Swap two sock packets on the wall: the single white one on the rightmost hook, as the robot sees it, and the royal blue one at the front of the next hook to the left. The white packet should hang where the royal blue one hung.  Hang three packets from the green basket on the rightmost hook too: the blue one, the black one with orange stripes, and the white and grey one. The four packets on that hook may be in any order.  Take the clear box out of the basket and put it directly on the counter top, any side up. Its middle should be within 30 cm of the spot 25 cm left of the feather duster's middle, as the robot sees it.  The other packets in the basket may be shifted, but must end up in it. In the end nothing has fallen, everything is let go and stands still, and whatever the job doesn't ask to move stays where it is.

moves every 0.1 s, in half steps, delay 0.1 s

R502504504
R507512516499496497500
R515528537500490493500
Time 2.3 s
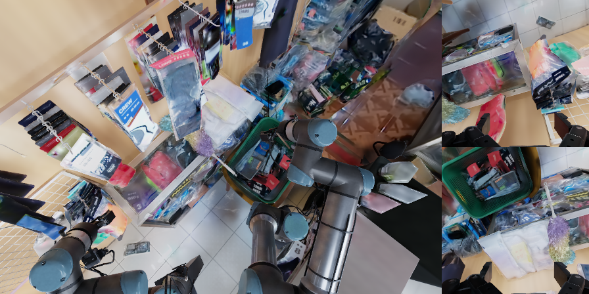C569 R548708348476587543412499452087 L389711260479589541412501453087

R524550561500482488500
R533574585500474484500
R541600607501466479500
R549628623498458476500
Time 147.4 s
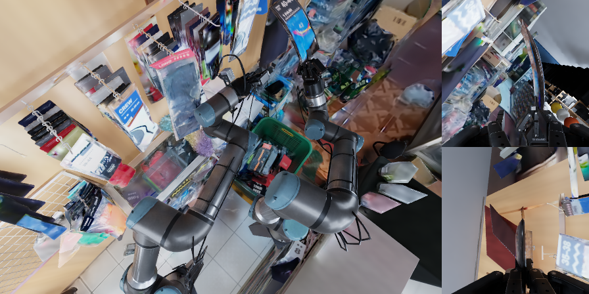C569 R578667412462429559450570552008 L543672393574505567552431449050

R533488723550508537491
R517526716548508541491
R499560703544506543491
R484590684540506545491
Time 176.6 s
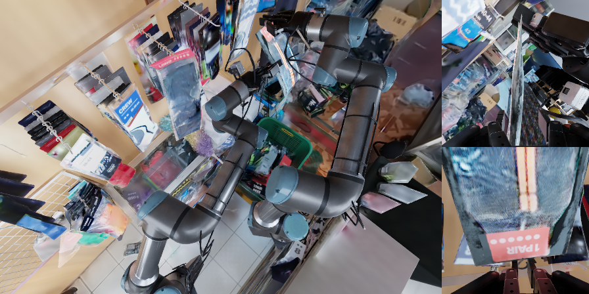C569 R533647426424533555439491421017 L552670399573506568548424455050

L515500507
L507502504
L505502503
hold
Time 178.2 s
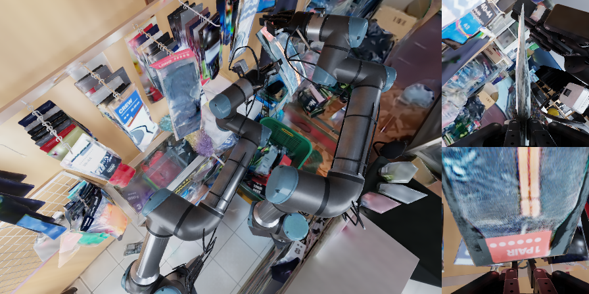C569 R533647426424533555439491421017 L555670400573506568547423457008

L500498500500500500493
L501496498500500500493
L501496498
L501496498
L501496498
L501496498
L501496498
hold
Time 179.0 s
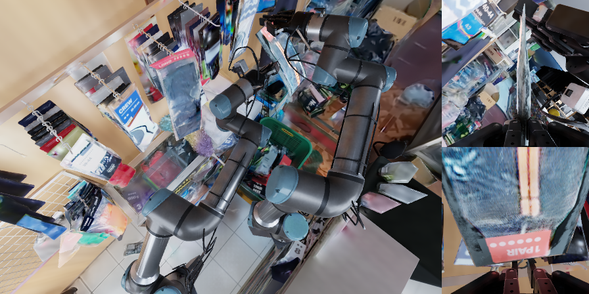C569 R533647426424533555439491421017 L555670400573507568547423458008

hold
R500500500500500500534
R500500500500500500534
R500500500500500500534
R500500500500500500534
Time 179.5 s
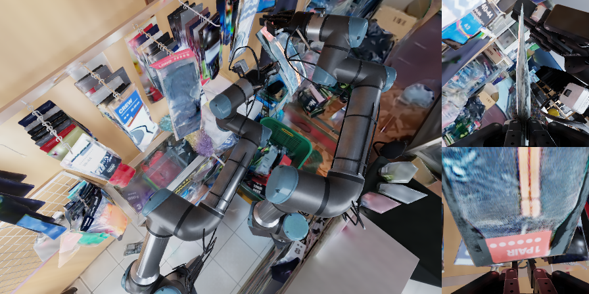C569 R533647426424533555439491421021 L555669400573506568547423457008

R506492494500500500526 L496506502495500497493
R512486491500500500512 L495510504491500492493
R514480488 L494514506487500487493
R515476486 L493516508485500486493
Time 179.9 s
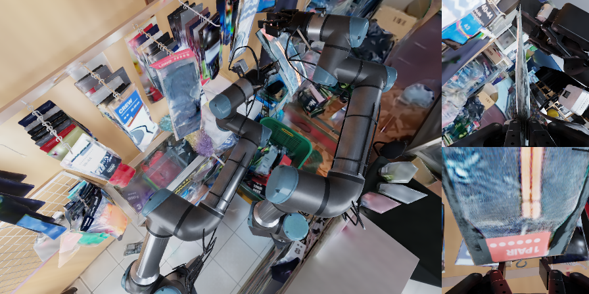C569 R534647426424534555439491421051 L555669400573506568546422458007

R515476486 L495518509485500486493
R514478488 L497522510486500489493
R514478488 L497524510486498489493
R512480488 L497522510487498490493
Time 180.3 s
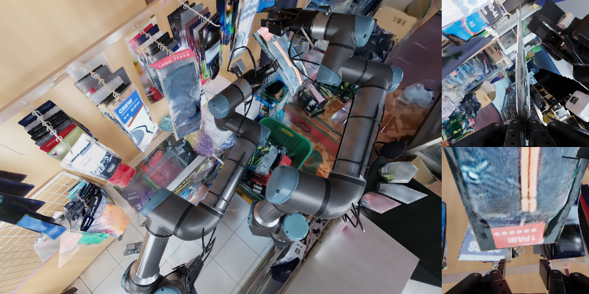C569 R536644425424534555439491421052 L554669400573505568541417462007

R512482488 L497520510489498491493
R511484490 L497522510488500493493
R508486491 L499520509490500494493
R507486492 L499520509491500495493
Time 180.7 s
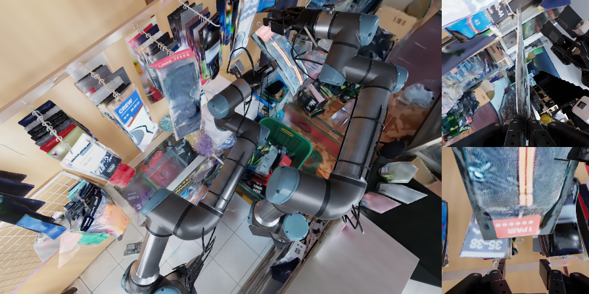C569 R537643424424534555439491421052 L553670401573505568538414466007

R507488492 L500518507491500495493
R507488492 L499518506491500495493
R506488494 L499516506493500496493
R506490494 L499516506493500496493
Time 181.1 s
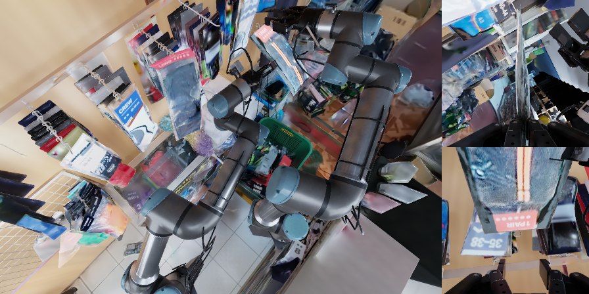C569 R538641423424534555439491421052 L553671401573505568535412469007

R504490493 L499518506493500496493
R504490493 L500518507493500496493
R503490495 L500518507493500496493
R503490495 L500518507495500497493
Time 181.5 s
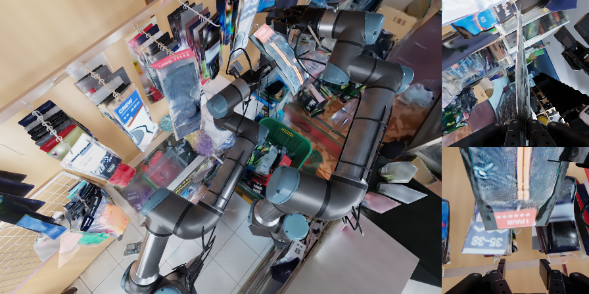C569 R539641422424534555439491421052 L553671401573505568534411470007

R503492495 L500516507495500497493
R503492495 L500516504
R503492495 L500516504495500497493
R505492496 L500514504495500497493
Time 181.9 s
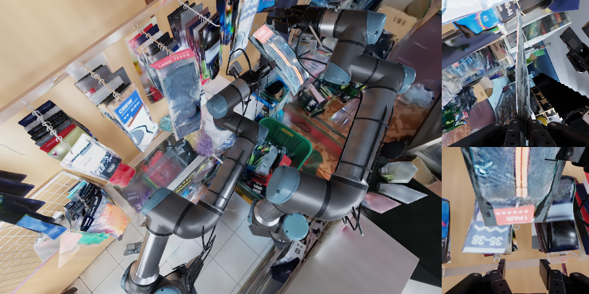C569 R540640422424534555439491421052 L553671402573505568532410472007

R505490496 L500514504495500497493
R503492495 L500512504
R503492495 L500510504
R502494497 L501508503
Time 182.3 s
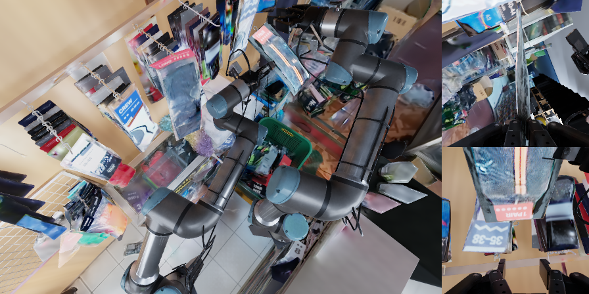C569 R540639422424534555439491421052 L552673402573505568531409474007

R500496496 L499504502
R499496497
R499496497
hold
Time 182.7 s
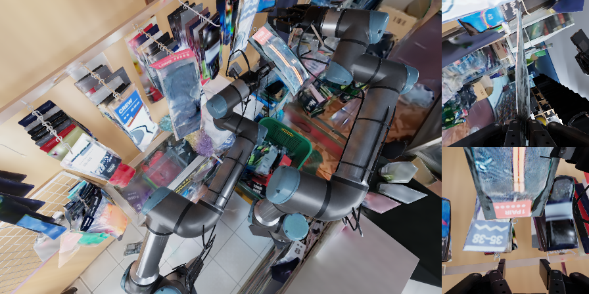C569 R540639421424534555439491421052 L552674402573505568531408474007

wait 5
R502502501
R505506499503498499500
R512510496508496498500
R521516492514494497500
R531524488521492496500
R541530483526490495500
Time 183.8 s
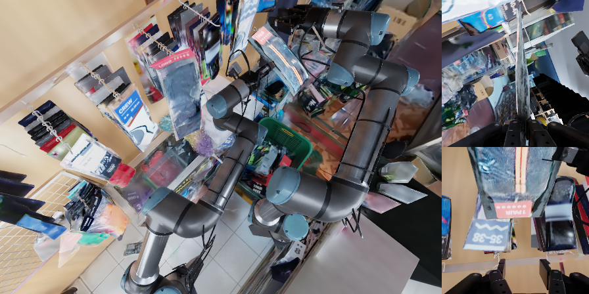C569 R542639421423532555440494420052 L552674402573506568531408474007

R550536476534490495500
R557542471539490493500
R565546467545490492500
R570550461552490492500
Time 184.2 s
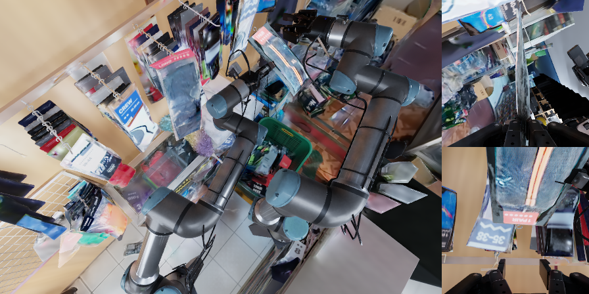C569 R547643418422527556443506418052 L552674402573506568531408474007

R574554456557492490500
R578558449563494489500
R581560444566498488500
R582562438570502489500
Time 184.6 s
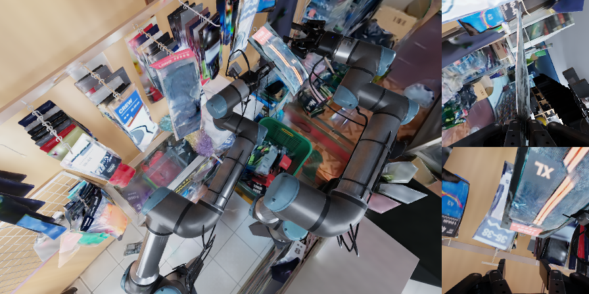C569 R555648414420518557447524419052 L552673402573506568531408474007

R583564433574506486500
R581566428577510486500
R580568422578514484500
R578568418578518484500
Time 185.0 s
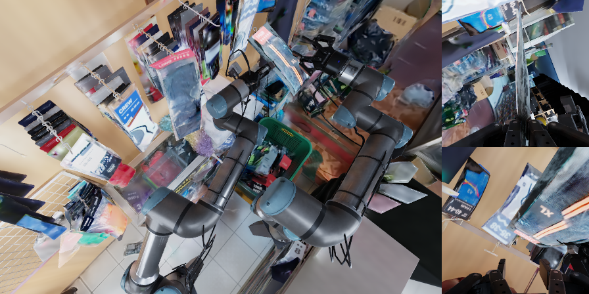C569 R565656406421505561448549430052 L552673402573506568531408474007

R576568417579524482500
R572566415579528482500
R570566416577532481500
R565564416572536481500
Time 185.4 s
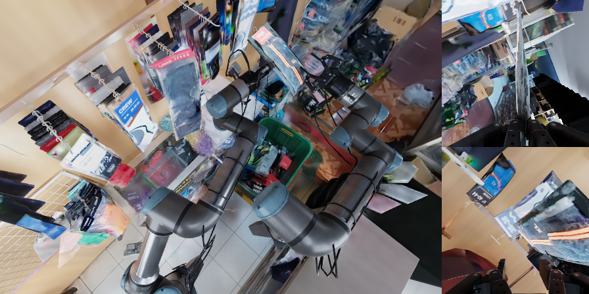C569 R575664395427487567448574458052 L552673402573506568531408474007

R560564417570538481500
R553560420565538481500
R548558424560540482500
R542554427554538481500
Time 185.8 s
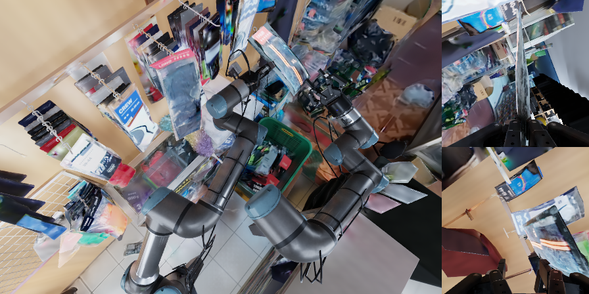C569 R583672385436472571451586490052 L552673402573506568531408474007

R538550434547536484500
R531544441540534484500
R526538450533530487500
R519530460527524491500
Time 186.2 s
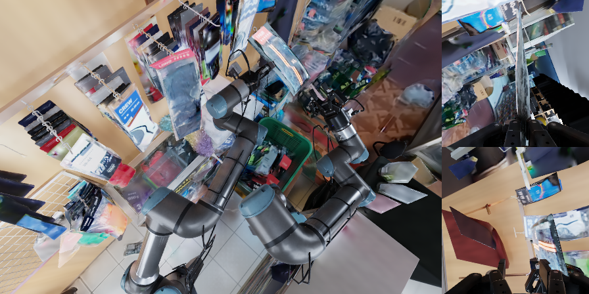C569 R587677378443462573456589513052 L552673402573506568531408474007

R513522471519518493500
R509514482512512496500
R505510489507506497500
R501506494
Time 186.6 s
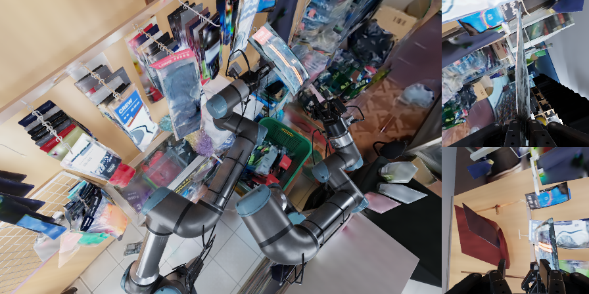C569 R589680373449456574462589527052 L552673402573506568531408474007

R501504498
hold
hold
hold
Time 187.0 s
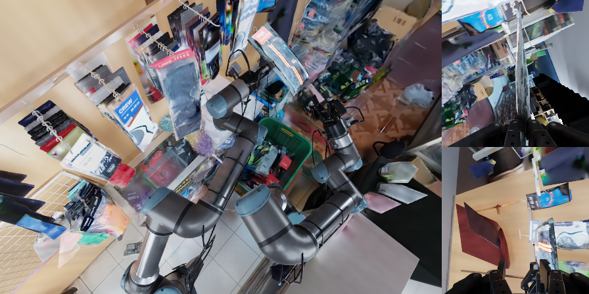C569 R590681373449456574463589528052 L552673402573505568531408474007

R497506505
R487516513501502503500
R472530527502502504500
R455546540502504504500
R441560546
R436566548501504503500
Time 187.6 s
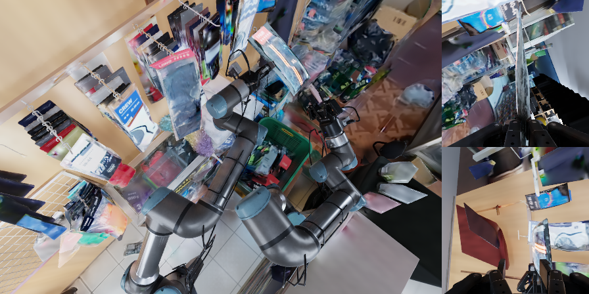C569 R588683375450455574463588529052 L552673402573505568531408474007

R444558539
R458542526
R475526515
R486514508
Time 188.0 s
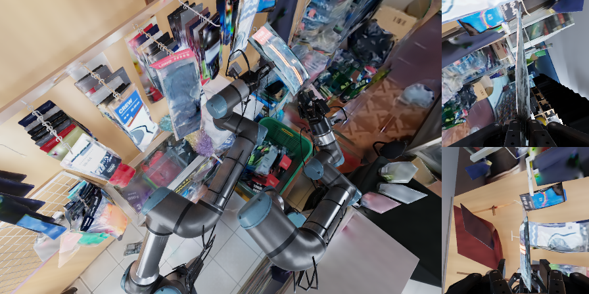C569 R580691380452454574462588530052 L552673402573505568531408474007

R492506505
R496504502
hold
hold
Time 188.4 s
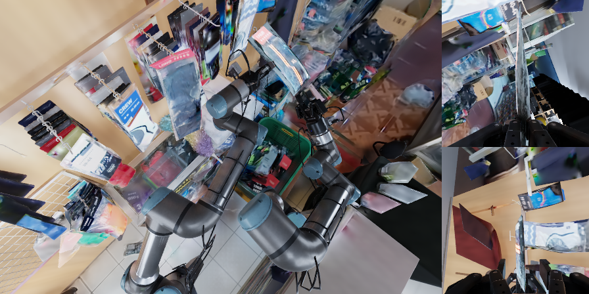C569 R579692381452454575462588530052 L552673402573505568531408474007

hold
R497494505
R489484522
R479470543
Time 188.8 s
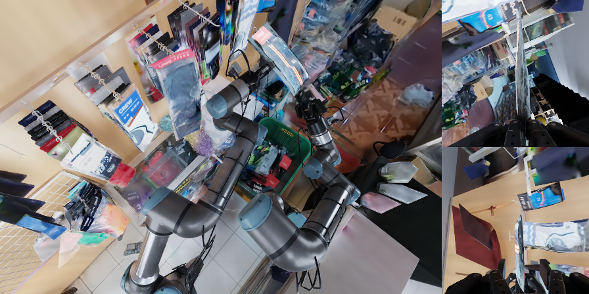C569 R579692381452454575462588530052 L552673402573505568531408474007

R465458561
R456456569
R458462561
R469474544
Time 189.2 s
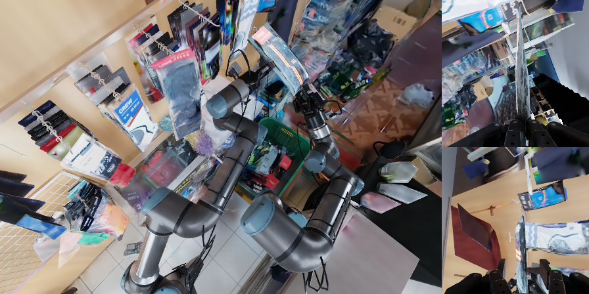C569 R576688388452454575462587530052 L552673402573505568531408474007

R479484527
R489490514
R496494507
R498496503
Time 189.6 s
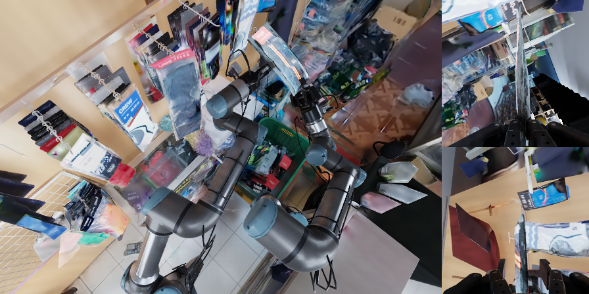C569 R572686392452454575462588530052 L552673402573505568531408474007

hold
hold
R500498500498500499460
R500500500498500499460
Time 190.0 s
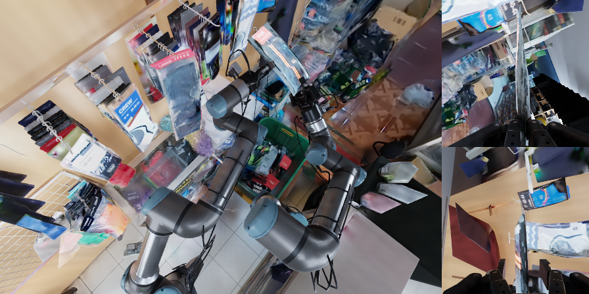C569 R572686392452454575462588530052 L552673402573505568531408474007

R500500500498500499460
hold
R501500498500500500461
R501500498500500500476
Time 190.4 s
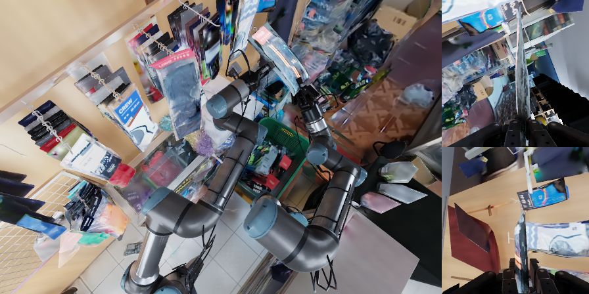C569 R572686392452455575462588529024 L552673402573505568531408474007

R501500498500500500488
R501500498500500500488
R500500500500500500490
R500500500500500500490
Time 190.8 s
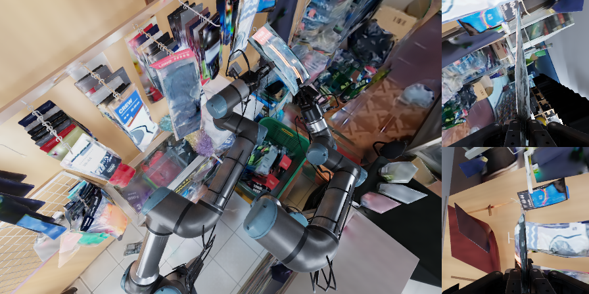C569 R572685392452455575462588529009 L552673402573505568531408474007

R500502500500500500490
L500500500498500499540
L500500500498500499540
L500500500498500499540
L500500500500500500540
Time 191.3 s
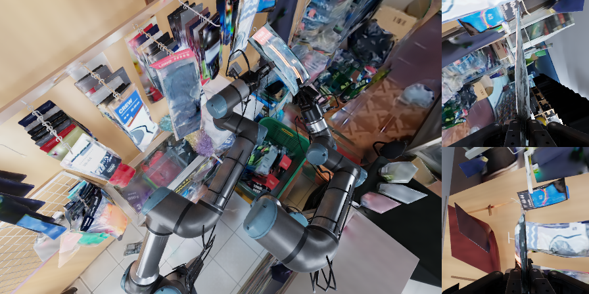C569 R572685392452455575462588529009 L552673402573506568531408474014

L500500500500500500530
L500500500500500500515
hold
hold
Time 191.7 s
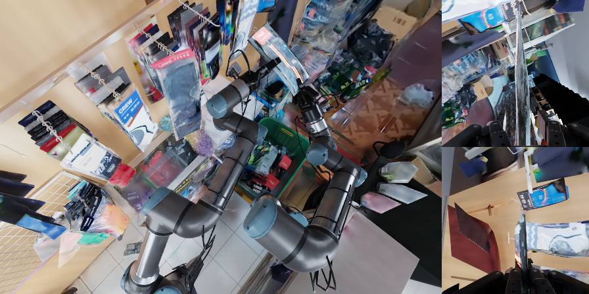C569 R572686392452455575462588529009 L552673402573506568530408475049

hold
L498500496504500505500
L487498487513500513500
L471496475527502526500
L454492460541502537500
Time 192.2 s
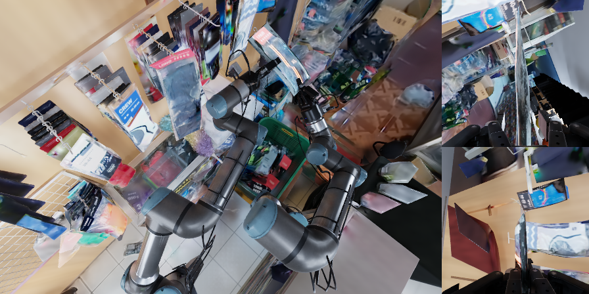C569 R572686392452455575462588529009 L552674402573506568532409473050

L444492450549504543500
L442494446550504544500
L452496452543504538500
L465496465528502527500
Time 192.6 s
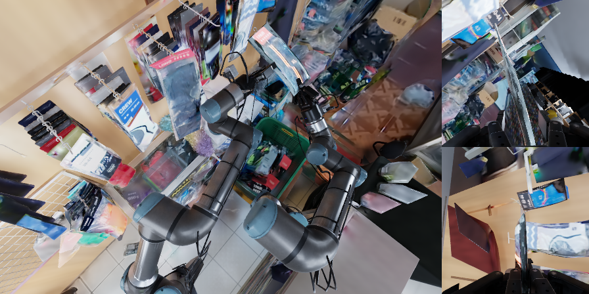C569 R572686392452455575462588529009 L546673397573506568546422457050

L478498478518502516500
L489498487509500508500
L495498492504500505500
L498498496
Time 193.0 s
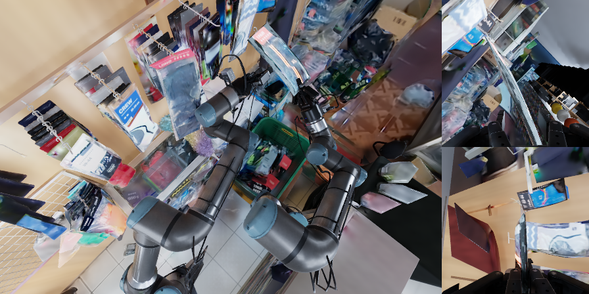C569 R572686392452455575462588529009 L543673394573506568552430450050

hold
hold
hold
hold
